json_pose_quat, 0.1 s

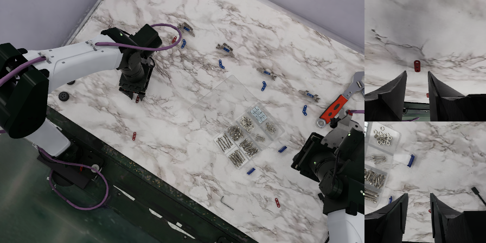R 330 -273 124, 46 5 -89, 10 -100 0, 30. L 265 237 23, -2 0 -100, 30 -95 0, 29. Camera 149 -12 770, 15 10 -98, 52 -85 -1
{"right": {"position": [0.330, -0.273, 0.124], "rotation": [0.013, -0.971, -0.047, -0.235], "gripper": 0.030}, "left": {"position": [0.265, 0.237, 0.023], "rotation": [0.001, 0.988, 0.154, -0.009], "gripper": 0.029}}

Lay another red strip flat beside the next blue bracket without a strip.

{"left": {"position": [0.267, 0.237, 0.014], "rotation": [0.000, 0.988, 0.153, -0.007], "gripper": 0.030}}
